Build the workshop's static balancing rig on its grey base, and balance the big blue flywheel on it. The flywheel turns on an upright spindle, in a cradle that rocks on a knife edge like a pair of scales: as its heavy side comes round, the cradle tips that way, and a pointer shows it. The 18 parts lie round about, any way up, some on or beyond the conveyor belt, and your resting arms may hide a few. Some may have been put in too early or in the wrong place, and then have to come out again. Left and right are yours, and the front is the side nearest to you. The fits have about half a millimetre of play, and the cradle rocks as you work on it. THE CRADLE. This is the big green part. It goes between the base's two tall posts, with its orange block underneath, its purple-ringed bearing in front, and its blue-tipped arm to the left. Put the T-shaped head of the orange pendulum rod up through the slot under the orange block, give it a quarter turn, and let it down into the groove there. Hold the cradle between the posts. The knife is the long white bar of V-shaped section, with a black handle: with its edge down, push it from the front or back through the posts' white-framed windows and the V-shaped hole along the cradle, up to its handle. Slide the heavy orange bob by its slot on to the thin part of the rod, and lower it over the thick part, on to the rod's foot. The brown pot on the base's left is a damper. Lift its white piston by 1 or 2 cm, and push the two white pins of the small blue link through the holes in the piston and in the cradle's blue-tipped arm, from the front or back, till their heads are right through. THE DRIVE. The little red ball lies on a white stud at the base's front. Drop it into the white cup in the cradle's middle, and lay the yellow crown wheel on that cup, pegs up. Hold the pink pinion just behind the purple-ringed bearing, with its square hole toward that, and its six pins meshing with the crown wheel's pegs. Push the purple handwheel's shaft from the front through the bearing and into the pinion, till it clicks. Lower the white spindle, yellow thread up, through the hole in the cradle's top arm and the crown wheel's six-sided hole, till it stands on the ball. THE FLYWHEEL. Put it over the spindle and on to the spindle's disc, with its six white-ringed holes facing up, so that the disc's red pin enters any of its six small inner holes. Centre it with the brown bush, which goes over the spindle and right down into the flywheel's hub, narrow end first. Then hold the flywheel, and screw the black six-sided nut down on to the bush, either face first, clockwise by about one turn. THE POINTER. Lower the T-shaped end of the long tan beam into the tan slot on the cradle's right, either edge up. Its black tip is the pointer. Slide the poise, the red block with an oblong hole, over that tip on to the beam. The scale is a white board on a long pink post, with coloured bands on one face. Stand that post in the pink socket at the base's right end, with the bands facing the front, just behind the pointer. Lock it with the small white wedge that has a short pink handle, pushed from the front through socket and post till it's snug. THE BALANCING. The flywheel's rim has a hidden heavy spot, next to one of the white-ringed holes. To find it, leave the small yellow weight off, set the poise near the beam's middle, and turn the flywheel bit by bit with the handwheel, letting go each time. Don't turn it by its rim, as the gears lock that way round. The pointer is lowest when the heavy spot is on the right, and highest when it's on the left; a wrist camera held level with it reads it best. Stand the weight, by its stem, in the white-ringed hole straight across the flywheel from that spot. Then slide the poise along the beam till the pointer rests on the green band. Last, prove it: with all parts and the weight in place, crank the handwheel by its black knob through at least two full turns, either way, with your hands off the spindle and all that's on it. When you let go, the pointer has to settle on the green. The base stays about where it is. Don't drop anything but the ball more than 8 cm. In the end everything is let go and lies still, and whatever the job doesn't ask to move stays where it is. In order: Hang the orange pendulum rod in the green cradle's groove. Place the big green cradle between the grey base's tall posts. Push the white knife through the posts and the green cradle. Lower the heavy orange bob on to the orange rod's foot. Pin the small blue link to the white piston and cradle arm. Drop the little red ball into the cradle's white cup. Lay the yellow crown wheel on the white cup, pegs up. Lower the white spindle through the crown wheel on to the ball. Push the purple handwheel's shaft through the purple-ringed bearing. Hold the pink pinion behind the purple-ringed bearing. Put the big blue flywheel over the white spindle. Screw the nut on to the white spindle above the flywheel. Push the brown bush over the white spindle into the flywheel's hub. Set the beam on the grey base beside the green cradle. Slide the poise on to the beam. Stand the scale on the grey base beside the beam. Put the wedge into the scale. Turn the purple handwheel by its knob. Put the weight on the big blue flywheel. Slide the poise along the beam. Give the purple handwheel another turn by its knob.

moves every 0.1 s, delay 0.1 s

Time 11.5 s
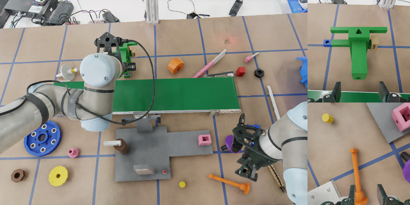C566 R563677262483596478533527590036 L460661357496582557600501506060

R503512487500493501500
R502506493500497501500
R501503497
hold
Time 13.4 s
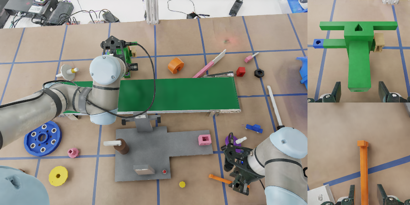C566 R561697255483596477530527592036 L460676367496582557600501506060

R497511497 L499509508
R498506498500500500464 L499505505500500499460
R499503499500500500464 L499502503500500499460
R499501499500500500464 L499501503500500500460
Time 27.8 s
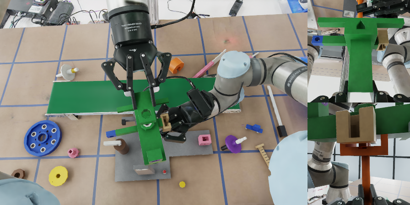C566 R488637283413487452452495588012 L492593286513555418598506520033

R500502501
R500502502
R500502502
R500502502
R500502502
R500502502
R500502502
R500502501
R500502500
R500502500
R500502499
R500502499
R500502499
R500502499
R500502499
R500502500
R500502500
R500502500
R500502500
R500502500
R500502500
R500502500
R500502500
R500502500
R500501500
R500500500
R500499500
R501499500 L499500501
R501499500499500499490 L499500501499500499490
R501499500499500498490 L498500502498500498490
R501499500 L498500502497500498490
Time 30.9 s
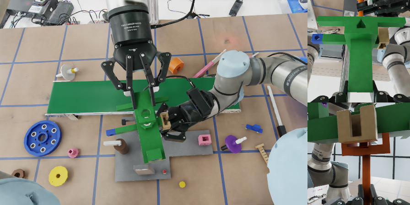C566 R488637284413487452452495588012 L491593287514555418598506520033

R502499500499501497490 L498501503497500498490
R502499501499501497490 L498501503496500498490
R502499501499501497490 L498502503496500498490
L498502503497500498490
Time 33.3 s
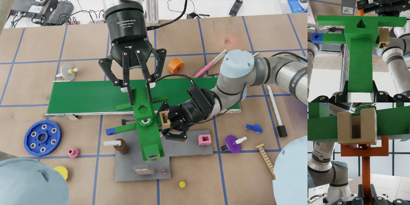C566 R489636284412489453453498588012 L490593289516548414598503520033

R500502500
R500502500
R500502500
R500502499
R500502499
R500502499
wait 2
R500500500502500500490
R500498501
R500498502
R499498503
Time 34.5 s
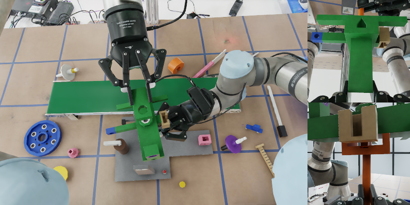C566 R489637285412490453453498588012 L490593289516548414598503520033

R499498503
R499498502
R499498501
hold
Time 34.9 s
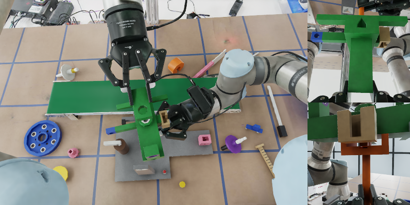C566 R489637285412490453453497588012 L490593288516548414598503520033

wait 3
R500500501501500501490
R500500502
R500500503
R500500503
R500502503501500500490
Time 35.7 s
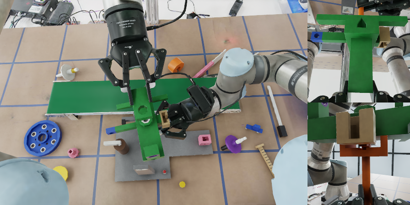C566 R489636286412490453453496588012 L490593288516548414598503520033

R500502503
R500503502
R500503501
R501504500
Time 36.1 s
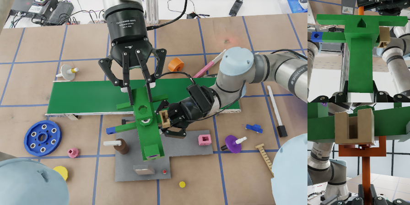C566 R489636286412490453453495588012 L490593289516548414598503520033

R501504500
R501504499
R501503499
R501503499
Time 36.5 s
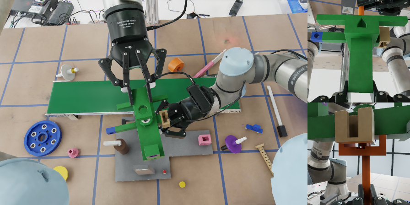C566 R489637286412491453453494588012 L490593289516548414598503520033

R501503499
R501503499
R501503500
R501502500
hold
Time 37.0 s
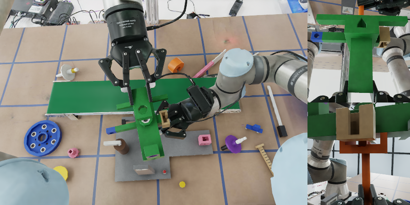C566 R489638286412491453453495588012 L490593289516548414598503520033

hold
hold
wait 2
R499500500501500500520
R499500500501500500520
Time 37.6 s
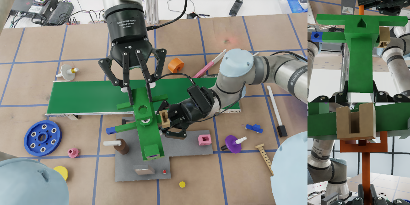C566 R489638286412490453453495588012 L490593289516548414598503520033

R499500500501500500520
R499500500501500500520
R499499500500500500514
hold
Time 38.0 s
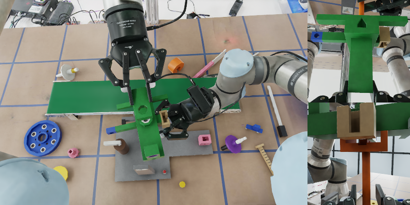C566 R489638286412491453453495588032 L490593289516548414598503520033

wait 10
R506501503
R511501506
R527503513501499499512
R540505519501499499512
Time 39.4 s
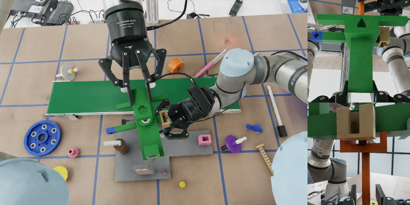C566 R490638287412491453453495588032 L490593289516548414598503520033

R557512520506495496512
R570518520511491492512
R583526517518486488500
R593531514523483485500
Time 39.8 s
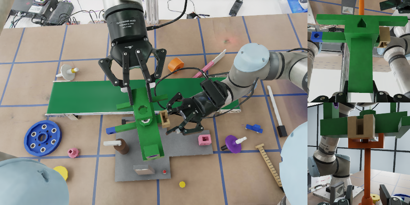C566 R504640291415497448448491585044 L490593289516548414598503520033

R599535512527480482500 L497505500499502500490
R603537512529479481500 L494510501498504500490
R605538512530478480500 L487522503495508500490
R607538512530478480500 L482533505492512500490
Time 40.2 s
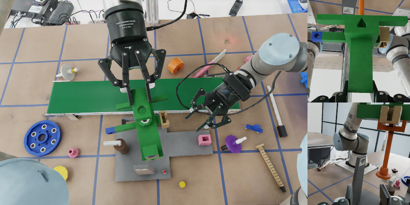C566 R530650294428525435431480569044 L489595289514547413599503517033

R607538513530478480500 L481540505491512500490
R608538513530478480500 L482544505491512500490
R608537513531478480500 L486545504493509500490
R608537513531478480500 L490546504494507500490
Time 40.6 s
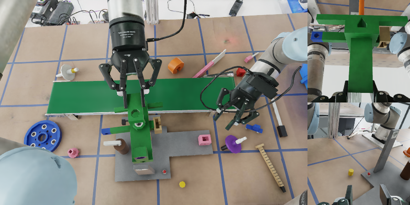C566 R553658297444549433418477552044 L485603290506541409600504508033

R607537513531478480500 L493546503495504500490
R607536513530478480500 L496546503496503500490
R607536513530478480500 L498540502497502500490
R607535513530478480500 L499534502
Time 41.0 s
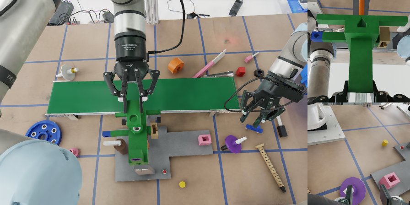C566 R578667300465573441407480530044 L483614290503538408600504504033

R605534512529478480500 L499523501
R602533512529479480500 L500515501
R591529510525481482500 L500509500
R580525509522483484500 L500505500
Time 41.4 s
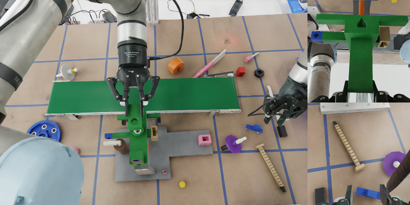C566 R603675304488590457401491509044 L483619291502537407600504504033

R562519506517487488500 L500503500
R546514505512490491500 L500502500
R530509503508494494500
R518505501504497497500
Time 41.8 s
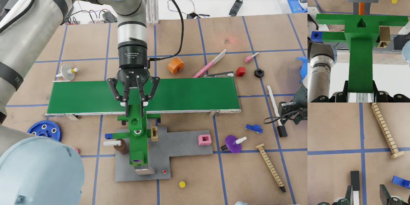C566 R617680306501595470400500497044 L483620291502537407600504504033

R510503500502498498500
R505502499
R502501499
hold
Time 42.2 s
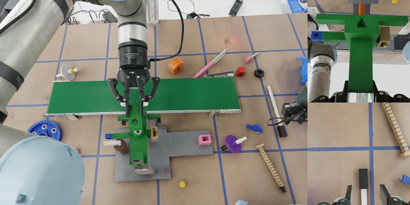C566 R619680306503596471400501495044 L483620291502537407600504504033

hold
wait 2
R500506499 L500501501
R500512497 L500503502
R501517496 L500505503
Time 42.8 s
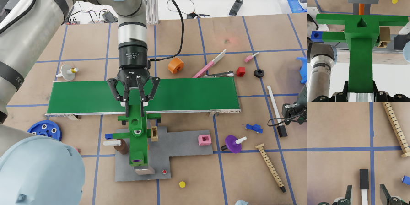C566 R619681306503596472400502495044 L483620291502537407600504504033

R501521494 L500507504
R500522494 L500507504
R500523494 L500507503
R500523494 L500506503
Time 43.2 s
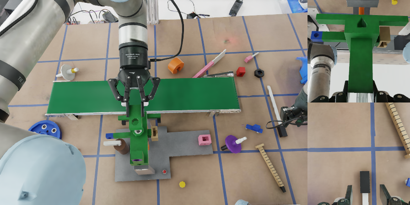C566 R620686304503596472400502495044 L483622292502537407600504504033

R500523494 L500506502
R500522494 L499506501
R500519495 L499505501
R500517495 L499505502
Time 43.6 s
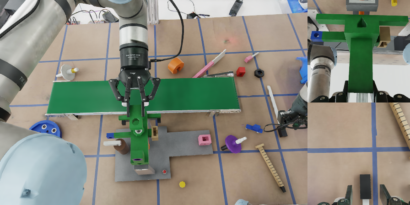C566 R620691303503596472400502495044 L483623292502537407600504503033

R500516496 L499504502
R500515496 L499504503
R500514496 L499504503
R500512497 L499503503
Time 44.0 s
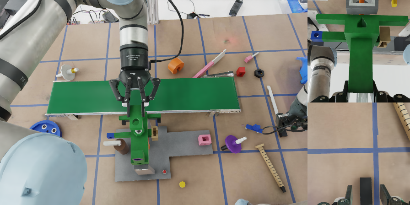C566 R620695302503596472400502495044 L483624292502537407600504503033

R500511497 L500503502
R500510497 L500502501
R500509497 L500502501501499500490
R500509498
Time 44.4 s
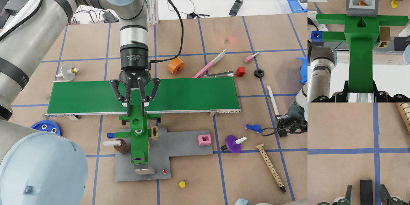C566 R620697301503596472400502495044 L483624292502537407600504503033

R500508498 L499502500502499500490
R500508498
R500507498
R500507498 L500500500
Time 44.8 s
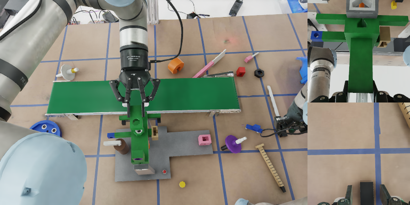C566 R620699301503596472400502495044 L483625292502538408600504504033

R499506499
R499504499 L500501499502500500490
R499503499 L500502499
R499502500 L500503498503500500490
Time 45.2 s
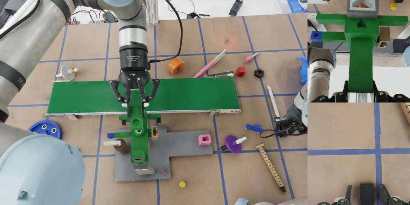C566 R620699300503596472400502495044 L483625292503540408600504505033

L500503498
L500503498
R500501500501501500460 L500503498502501500490
R500501500501501500460 L500503498
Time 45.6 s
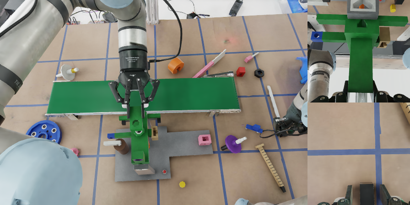C566 R620700300503596472400502495044 L483625292503541409600504505033

R500500500501501500460 L500504498
L501504497501501500490
R500499500500500500468 L501504497
R500499500500500500479 L501504497501500500490
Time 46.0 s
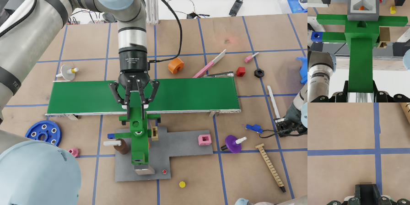C566 R620700300503596472400502496021 L483626291503543410600503505033

R500499500500500500479 L501503497
R500499500500500500479 L501502498
L501501498
hold
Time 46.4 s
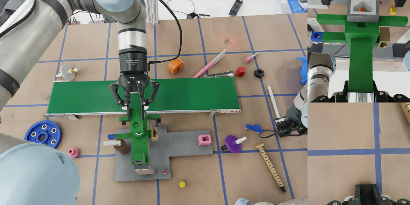C566 R620700300503596472400502496021 L483627291503543410600503505033

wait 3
R500493501 L501504500
R500486501 L500509500501501500490
R500474500 L500513500
R499463499 L500516500
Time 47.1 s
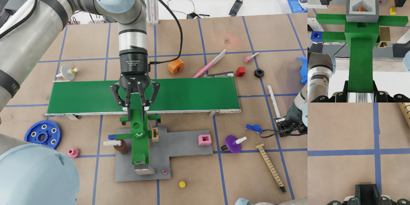C566 R620697300503596472400502496021 L483628291503544410600503504033

R492461495 L499513500
R486462491 L499510500
R472468482500502500490 L499506501
R459473474 L499504501
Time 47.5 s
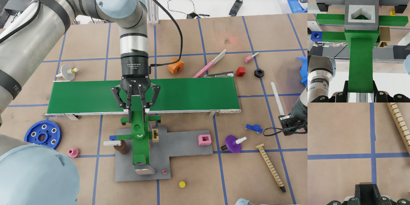C566 R617688298503596472400502497021 L483631291502544410600503504033

R442475462500504500490 L499502501
R428475453500505501490
R418474447500506501490
R411474442500507501490
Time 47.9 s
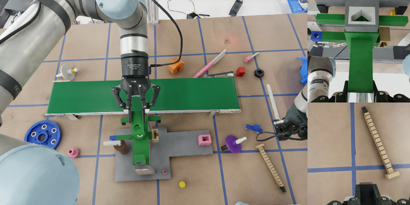C566 R601681288501596472400501501021 L483631291502544410600503504033

R408473440500507501490
R407473438500507500490
R407473438500507500490
R406473437500506500490
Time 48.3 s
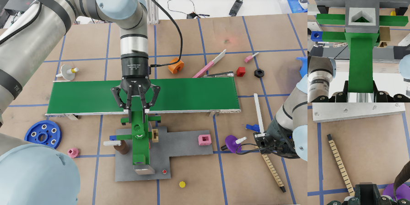C566 R579674274499596473400501507021 L483631291502544410600503504033

R406473437500506500490
R406473437500506501490
R407472436500507501490
R407472436499507501490
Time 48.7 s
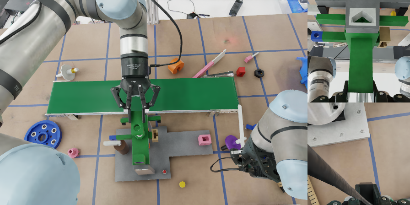C566 R559668262498596473401501511021 L483631291502544410600503504033

R407472436499507501490
R407471437499507500490
R407471437500507500490
R407471437500507500490
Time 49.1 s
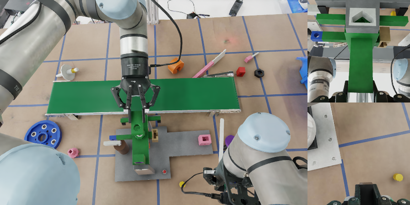C566 R534661245495596473402501518021 L483631291502544410600503504033

R409472438500506500490
R411474440500506501490
R418478442500504501490
R425483444
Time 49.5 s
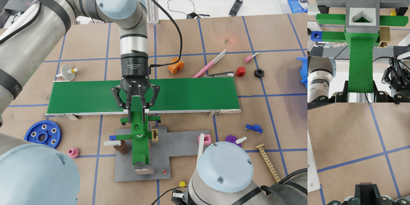C566 R515655232494596473403500523021 L483631291502544410600503504033

R431489444500500500490
R435494444
R442497445500495500490
R448499447500493500490
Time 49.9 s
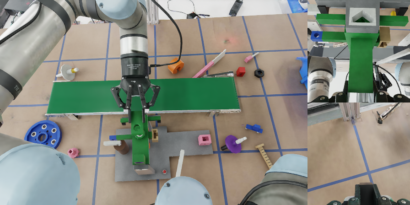C566 R499652219494596474403500523021 L483631291502544410600503504033

R459500451499488500490
R469500456499484500490
R480501468500481500490
R489501478500479500490
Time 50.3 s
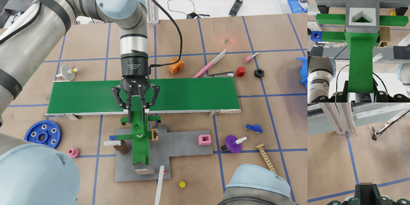C566 R489652207497596472401500511021 L483631291502544410600503504033

R494501488500481500490
R498501494500483500490
R500501497500488500490
R500501498500492500490
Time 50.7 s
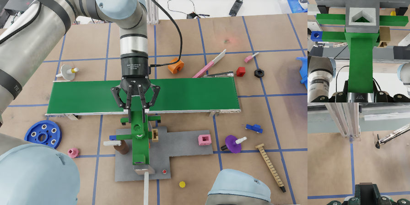C566 R488652205500596472400500498021 L483631291502544410600503504033

R500501499500495500490
hold
hold
hold
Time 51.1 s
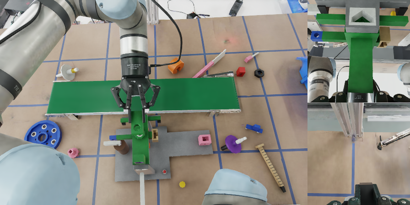C566 R488652205501596472400500494021 L483631291502544410600503504033

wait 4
R500500502
R499501503501501500490
R498501505
R498501505
R498501505501502500490
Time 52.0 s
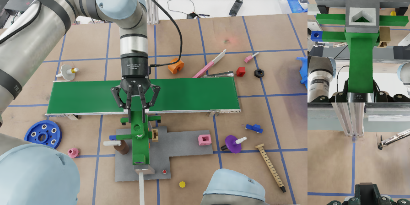C566 R488653205502596473400500493021 L483631291502544410600503504033

R499500505
R499500505
R499500506
R499500506
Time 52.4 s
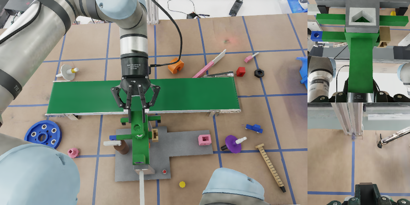C566 R488653206502596473400500494021 L483631291502544410600503504033

R499500506
R499500505
R499500505
R499500505
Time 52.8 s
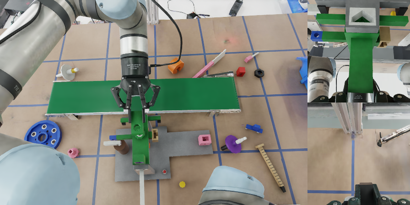C566 R488653207502596473400500495021 L483631291502544410600503504033

R499500505
R499500505
R500499505
R500499505
